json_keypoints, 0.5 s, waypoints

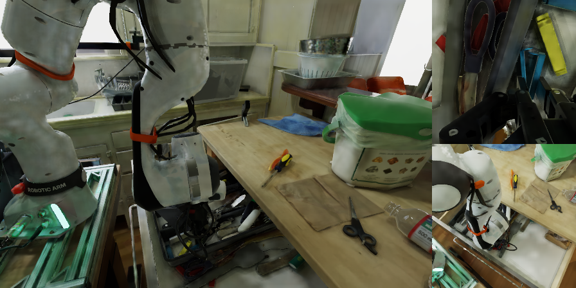R 351 -116 -173, 6 -14 -99, -42 89 -15, 18. Camera 272 -544 379, 25 86 -45, 96 -27 2
{"arm": {"points": [343.7, -99.8, -54.6, 359.4, -133.4, -170.3, 343.5, -99.5, -176.1]}}

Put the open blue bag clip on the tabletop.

{"arm": {"points": [340.3, -89.8, 7.2, 352.1, -115.5, -109.9, 343.7, -97.6, -112.9]}}
